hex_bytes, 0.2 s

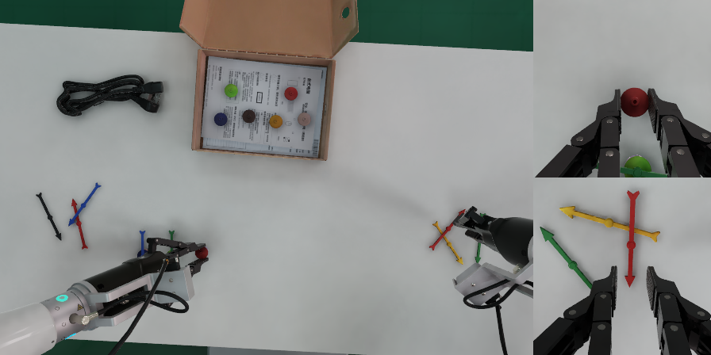R 355 785 -147, -4 100 -5, -77 0 64, 25. L -125 800 -201, 55 83 10, 17 1 -99, 23. Camera 835, 0 100 -7, 100 0 0

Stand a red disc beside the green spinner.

800800800800800800C2B79585A84F7D37F3833FFF
